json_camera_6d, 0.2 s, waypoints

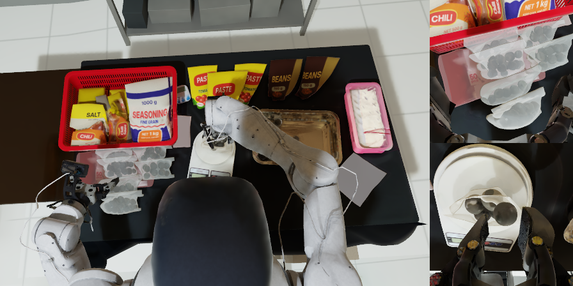R 28 -21 1248, 2 27 96, 100 -6 0, 37. L -370 100 1100, 19 -58 79, 98 17 -11, 120. Camera 1262, -2 -32 -95
{"right": {"position": [0.028, -0.021, 1.248], "rotation": [-0.058, -0.961, 0.269, 0.998, -0.060, -0.001], "gripper": 0.037}, "left": {"position": [-0.370, 0.100, 1.100], "rotation": [0.077, -0.795, -0.602, 0.979, 0.174, -0.106], "gripper": 0.120}}

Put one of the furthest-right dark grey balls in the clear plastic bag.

{"right": {"position": [0.030, -0.024, 1.239], "rotation": [-0.057, -0.961, 0.271, 0.998, -0.059, 0.000], "gripper": 0.055}, "left": {"position": [-0.370, 0.100, 1.100], "rotation": [0.077, -0.795, -0.602, 0.979, 0.174, -0.106], "gripper": 0.120}}
